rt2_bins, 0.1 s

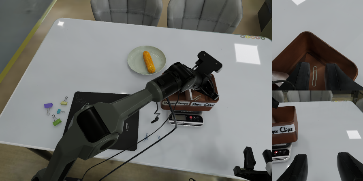R 191 -289 177, 95 0 -32, 1 -100 3, 36. L 420 -140 175, 49 -51 -71, -72 -69 -1, 17. Camera 4 35 733, 52 9 -85, 18 -98 0

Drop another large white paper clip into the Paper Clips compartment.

0 128 128 128 128 128 128 145 125 131 128 128 128 128 114
